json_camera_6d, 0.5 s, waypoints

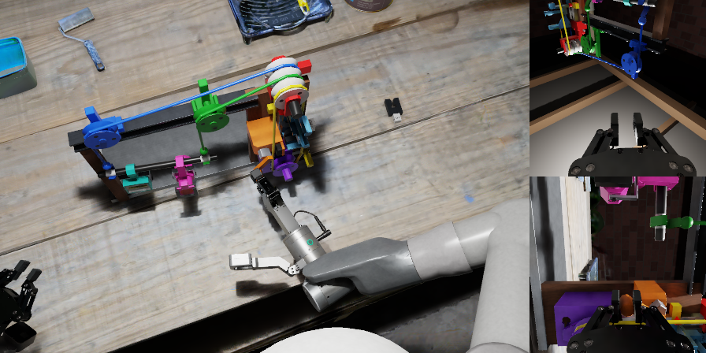R -15 2 989, -54 -80 28, 1 -33 -94, 16. L -377 152 779, 55 -82 15, -83 -52 21, 18. Camera 1067, 0 -39 -92
{"right": {"position": [-0.015, 0.002, 0.989], "rotation": [-0.844, 0.504, -0.184, 0.006, -0.334, -0.943], "gripper": 0.016}, "left": {"position": [-0.377, 0.152, 0.779], "rotation": [0.098, 0.244, 0.965, -0.829, -0.516, 0.215], "gripper": 0.018}}

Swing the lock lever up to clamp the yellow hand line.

{"right": {"position": [-0.022, 0.001, 0.982], "rotation": [-0.831, 0.423, -0.362, 0.202, -0.376, -0.904], "gripper": 0.000}, "left": {"position": [-0.377, 0.152, 0.779], "rotation": [0.099, 0.243, 0.965, -0.830, -0.515, 0.215], "gripper": 0.018}}
